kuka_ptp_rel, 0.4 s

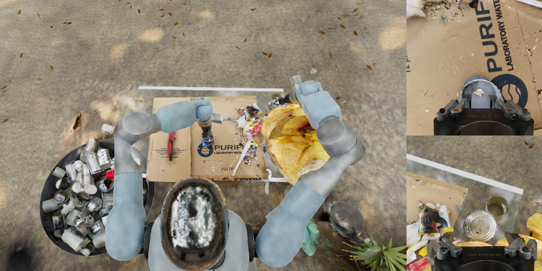R joints 53 53 -125 57 114 -31 -23, 701 -393 600, 41 15 -90, 34 -94 0, 90. L joints -37 -83 94 -64 -47 33 51, 538 -18 490, -2 -9 -100, -98 18 1, 28. Camera -26 -28 1692, 43 3 -90, 2 -100 -2

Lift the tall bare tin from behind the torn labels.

R: GRIP(90.1)
L: PTP_REL {A1 -0.70, A2 0.15, A3 0.02, A4 -0.34, A5 -0.26, A6 0.01, A7 0.45}
L: GRIP(26.7)
